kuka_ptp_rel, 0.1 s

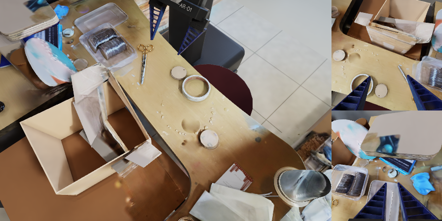R joints -7 -8 14 -119 -6 70 -76, 427 -117 144, 69 21 -70, 15 -98 -15, 23. L joints 0 15 6 -132 9 88 66, 377 298 171, 61 10 -79, 29 -95 11, 74. Camera 626 575 549, -30 -34 -89, -75 67 0

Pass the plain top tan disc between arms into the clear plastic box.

R: PTP_REL {A1 -1.72, A2 -1.01, A3 2.01, A4 0.92, A5 -0.62, A6 0.62, A7 3.98}
R: GRIP(22.2)
L: PTP_REL {A1 -0.40, A2 -2.01, A3 -1.35, A4 1.57, A5 -3.94, A6 1.11, A7 -2.83}
L: GRIP(73.7)
